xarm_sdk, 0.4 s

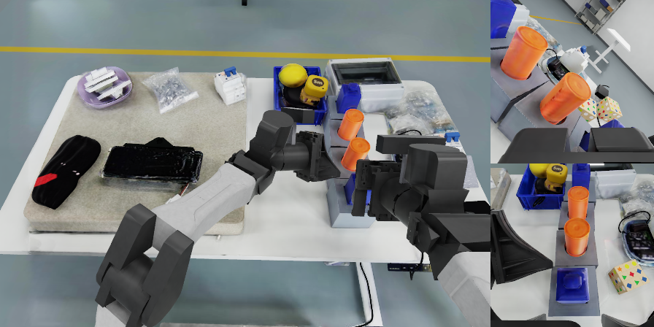R 382 -237 152, 75 2 -67, 2 -100 0, 66. L 466 -186 108, 28 -92 -27, -68 -38 63, 0. Camera 89 -2 687, 57 2 -82, 5 -100 0
right.set_servo_cartesian([381.6, -236.6, 151.7, -179.9, -48.3, 1.3])
right.set_gripper_position(761)
left.set_servo_cartesian([466.4, -185.6, 108.0, 113.0, -47.0, -0.5])
left.set_gripper_position(0)

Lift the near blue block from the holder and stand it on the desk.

right.set_servo_cartesian([400.3, -235.7, 145.7, -180.0, -50.2, 1.8])
right.set_gripper_position(758)
left.set_servo_cartesian([467.9, -190.1, 99.2, 112.2, -47.5, -0.1])
